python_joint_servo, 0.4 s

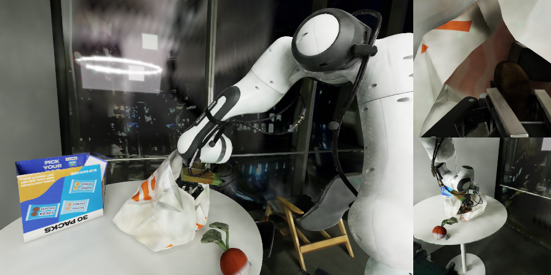R joints -16 16 20 -127 9 155 16, 603 56 77, 21 17 -96, 35 91 23, 33. Camera 1 459 452, 75 -65 -15, -65 -76 5
arm.servo_j([-0.287, 0.281, 0.347, -2.212, 0.161, 2.704, 0.275])
arm.gripper.move(0.033)

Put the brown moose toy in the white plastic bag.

arm.servo_j([-0.268, 0.299, 0.328, -2.196, 0.132, 2.699, 0.280])
arm.gripper.move(0.054)
